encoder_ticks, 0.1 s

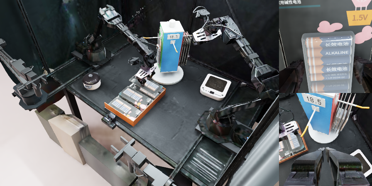R joints -27 -31 14 2 71 0, 131 -190 354, 23 55 -81, 92 -40 -1, 0. L joints -2 28 -7 -1 71 178, -18 6 74, 0 6 -100, 100 3 0, 50. Camera -758 -557 963, 53 44 -73, 64 -77 0
1744,1691,2209,2065,2853,2044,0,2023,2366,1972,2040,2861,4076,50

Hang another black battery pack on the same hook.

1744,1691,2209,2065,2853,2044,0,2022,2335,1934,2039,2907,4059,37
